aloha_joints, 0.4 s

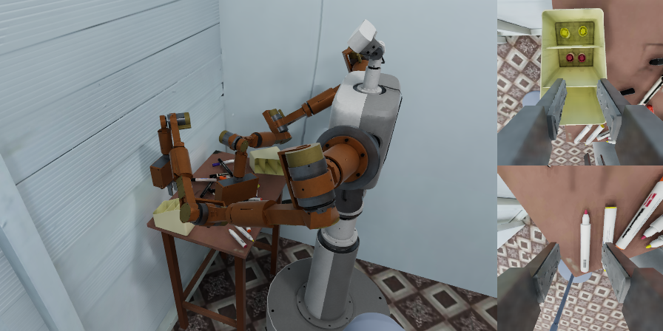R joints 158 -113 -131 -63 39 102 105, 332 132 102, 7 15 -99, -52 -84 -17, 32. L joints 26 99 -63 -65 -34 115 -52, 563 162 170, 0 0 -100, -2 -100 0, 24. Camera -75 994 971, 31 -77 -56, -93 -37 0
[0.458, 1.720, -1.097, -1.139, -0.600, 2.008, -0.899, 0.28, 2.755, -1.973, -2.279, -1.094, 0.676, 1.780, 1.826, 0.39]

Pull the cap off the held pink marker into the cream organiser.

done
